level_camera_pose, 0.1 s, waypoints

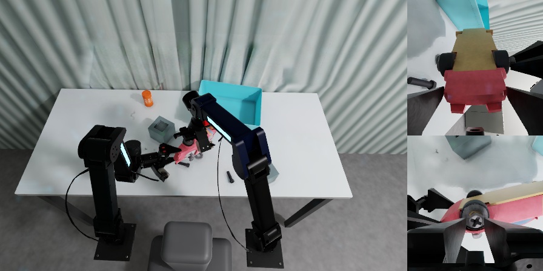R -38 822 514, -26 96 3, 84 21 49, 25. L -94 883 472, 91 24 35, 28 -96 -6, 91. Camera 1003, 2 84 54, 100 -2 0
R491705378474596503584521549025 L476721368591524535528404494091

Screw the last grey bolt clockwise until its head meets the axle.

R491705378473596503584521550000 L476721368590524535528404495053
